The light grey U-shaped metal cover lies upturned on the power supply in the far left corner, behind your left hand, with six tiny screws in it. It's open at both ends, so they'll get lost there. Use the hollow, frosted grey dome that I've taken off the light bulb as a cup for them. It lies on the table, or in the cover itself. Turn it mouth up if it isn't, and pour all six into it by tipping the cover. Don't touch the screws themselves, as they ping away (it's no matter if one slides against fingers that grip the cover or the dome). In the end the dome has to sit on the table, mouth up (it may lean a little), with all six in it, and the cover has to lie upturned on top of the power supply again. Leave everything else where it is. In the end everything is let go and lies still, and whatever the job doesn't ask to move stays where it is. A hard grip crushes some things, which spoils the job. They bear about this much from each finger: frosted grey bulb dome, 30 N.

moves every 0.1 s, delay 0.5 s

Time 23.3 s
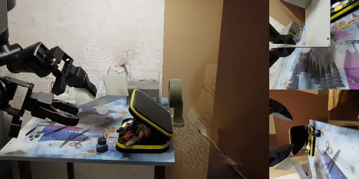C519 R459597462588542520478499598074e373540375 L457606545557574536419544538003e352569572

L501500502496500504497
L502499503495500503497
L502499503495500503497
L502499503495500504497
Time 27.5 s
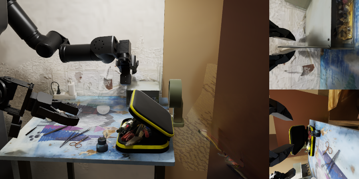C519 R459597462588542520478499598075e373540375 L492595597503557582400500504032e405556563

L498469485499509500500
L493469479497513500500
L488473475494516500500
L484482478492517501500
L482490481491517502500
L482495486492515502500
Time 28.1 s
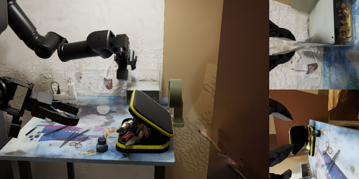C519 R459597462588542520478499598075e373540375 L492583591513558580401499516032e400559562

L483497489493512502500
L486499493495509503500
L489500495495508503500
L494500498497504501500
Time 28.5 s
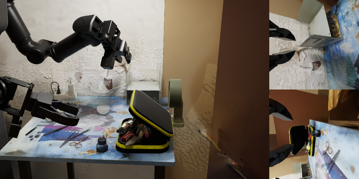C519 R459597462588542520478499598075e373540375 L487577582528566569408500538032e394563559

L498499501
hold
hold
hold
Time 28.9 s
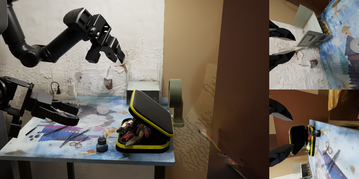C519 R459597462588542520478499598075e373540375 L481576578536573558415500553032e388566555

hold
hold
hold
hold
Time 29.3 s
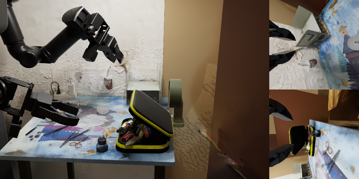C519 R459597462588542520478499598075e373540375 L481576578536573558415500553032e388567553

hold
hold
hold
hold
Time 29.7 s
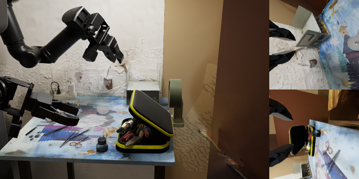C519 R459597462588542520478499598075e373540375 L481576578536573558415500553032e388567553

hold
hold
hold
hold
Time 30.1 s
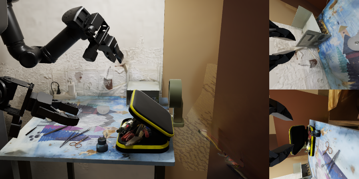C519 R459597462588542520478499598075e373540375 L481576578536573558415500553032e388567553

done
